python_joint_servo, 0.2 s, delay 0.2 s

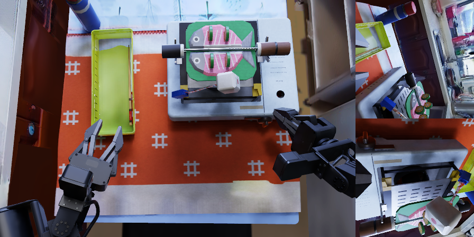R joints -79 -76 129 -130 -11 25 -16, 371 -213 160, 67 41 -61, 70 -9 71, 0. L joints 6 71 -58 -135 34 -2 51, 322 173 212, 91 -24 -34, -30 -94 -16, 36. Camera 230 11 843, 19 2 -98, 1 -100 -2
right.servo_j([-1.373, -1.331, 2.254, -2.269, -0.197, 0.438, -0.287])
right.gripper.move(0.000)
left.servo_j([0.104, 1.242, -1.013, -2.354, 0.601, -0.042, 0.890])
left.gripper.move(0.036)

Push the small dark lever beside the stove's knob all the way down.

right.servo_j([-1.150, -1.188, 2.280, -2.283, -0.199, 0.777, -0.754])
left.servo_j([0.106, 1.243, -1.013, -2.355, 0.601, -0.043, 0.890])
